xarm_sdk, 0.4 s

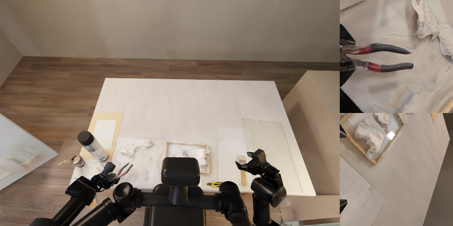R 264 -367 245, 65 45 -61, 60 -80 4, 86. L 161 395 75, 40 -29 -87, -58 -82 1, 32. Camera -113 18 1270, 55 4 -83, 5 -100 -1
right.set_servo_cartesian([263.8, -366.8, 244.6, 176.2, -52.0, 39.8])
right.set_gripper_position(684)
left.set_servo_cartesian([160.8, 395.2, 75.1, 179.5, -29.7, -35.1])
left.set_gripper_position(255)

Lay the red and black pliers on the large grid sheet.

right.set_servo_cartesian([283.7, -259.1, 220.7, 174.9, -46.7, 64.6])
right.set_gripper_position(680)
left.set_servo_cartesian([202.2, 293.2, 98.1, 179.6, -30.0, -46.1])
left.set_gripper_position(81)
